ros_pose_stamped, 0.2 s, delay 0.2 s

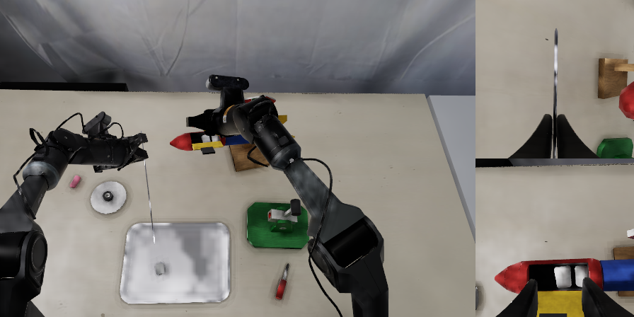R 468 11 233, 49 34 -80, 20 -94 -28, 32. L 437 190 140, 37 -54 -76, 15 -77 62, 1. Camera -4 -3 926, 48 -5 -88, -2 -100 4
right_pose: {position: {x: 0.4679, y: 0.0108, z: 0.2332}, orientation: {x: -0.948, y: -0.058, z: -0.267, w: 0.163}}
right_gripper: {position: 0.0320}
left_pose: {position: {x: 0.4371, y: 0.1904, z: 0.1396}, orientation: {x: 0.927, y: 0.135, z: 0.154, w: 0.314}}
left_gripper: {position: 0.0015}

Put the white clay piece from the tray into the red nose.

right_pose: {position: {x: 0.4126, y: 0.0339, z: 0.2478}, orientation: {x: -0.951, y: -0.061, z: -0.271, w: 0.139}}
right_gripper: {position: 0.0328}
left_pose: {position: {x: 0.4647, y: 0.1971, z: 0.1396}, orientation: {x: 0.928, y: 0.133, z: 0.152, w: 0.315}}
left_gripper: {position: 0.0000}
